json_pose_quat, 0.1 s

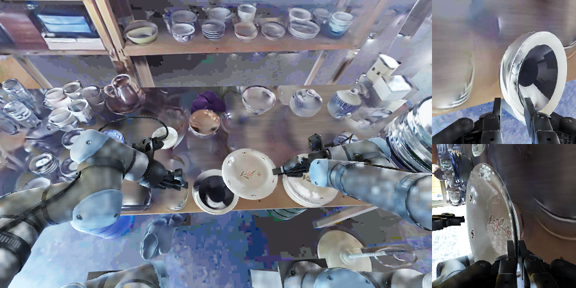R 346 -240 117, -2 90 -43, -3 -43 -90, 6. L 302 87 133, 0 -54 -84, 0 -84 54, 26. Camera 75 3 753, 52 -5 -85, -5 -100 3
{"right": {"position": [0.346, -0.240, 0.117], "rotation": [0.535, -0.845, 0.007, 0.015], "gripper": 0.006}, "left": {"position": [0.302, 0.087, 0.133], "rotation": [0.280, 0.960, 0.002, 0.001], "gripper": 0.026}}

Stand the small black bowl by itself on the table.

{"right": {"position": [0.362, -0.281, 0.121], "rotation": [0.525, -0.851, 0.006, 0.012], "gripper": 0.000}, "left": {"position": [0.303, 0.055, 0.122], "rotation": [0.260, 0.966, 0.001, -0.001]}}
